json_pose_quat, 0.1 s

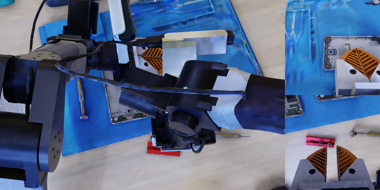R 161 -37 52, -1 1 -100, -20 -98 0, 18. L 348 -63 17, -10 -87 -48, -99 11 -1, 0. Camera 28 71 771, 32 -9 -94, -27 -96 0
{"right": {"position": [0.161, -0.037, 0.052], "rotation": [0.003, -0.995, 0.098, 0.004], "gripper": 0.018}, "left": {"position": [0.348, -0.063, 0.017], "rotation": [0.379, 0.571, -0.642, 0.342], "gripper": 0.000}}

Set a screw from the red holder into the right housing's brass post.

{"right": {"position": [0.160, -0.038, 0.047], "rotation": [-0.004, -0.995, 0.102, 0.005]}, "left": {"position": [0.346, -0.059, 0.008], "rotation": [0.373, 0.583, -0.643, 0.328]}}
